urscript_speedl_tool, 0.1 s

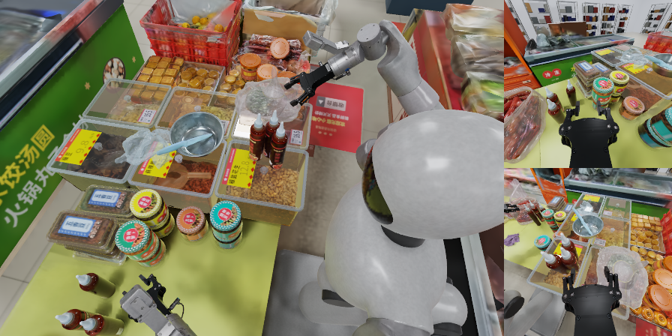R 131 592 667, -80 59 -12, -16 -1 99, 71. L -274 714 116, -73 35 58, 62 0 78, 41. Camera 992, 1 84 55, 100 -1 0

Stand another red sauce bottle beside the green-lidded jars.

speedl(in_tool([0.000, 0.000, 0.000, 0.00, 0.00, 0.00]), a=5) # right
rq_move(0) # right
speedl(in_tool([0.110, 0.257, -0.060, -0.52, 0.02, 0.19]), a=5) # left
rq_move(101) # left
